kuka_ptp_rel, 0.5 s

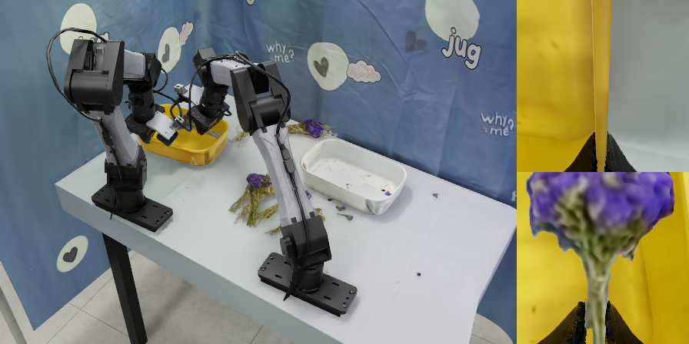R joints 54 138 118 -48 -9 -30, 305 236 48, 9 38 -92, 99 -10 5, 13. L joints 25 72 37 -44 -6 110, 193 336 50, 13 17 -98, -99 -6 -14, 5. Camera -685 -513 927, 66 38 -64, 50 -87 0

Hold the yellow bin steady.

R: PTP_REL {A1 0.05, A2 0.18, A3 0.33, A4 -0.47, A5 -0.05, A6 -0.07}
R: GRIP(12.1)
L: GRIP(1.8)
